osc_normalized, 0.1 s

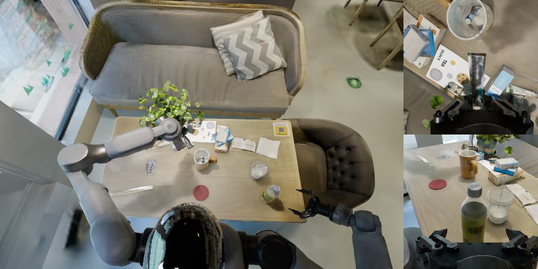R 220 -442 184, 41 70 -58, 87 -50 1, 99. L 531 104 220, 37 -10 -92, -47 84 -27, 17. Camera 12 -33 1296, 44 3 -90, 3 -100 -2

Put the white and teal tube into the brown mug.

[0.000, 0.000, 0.000, 0.000, 0.000, 0.000, -0.96, -0.015, -0.073, 0.029, 0.066, -0.048, -0.073, 0.96]
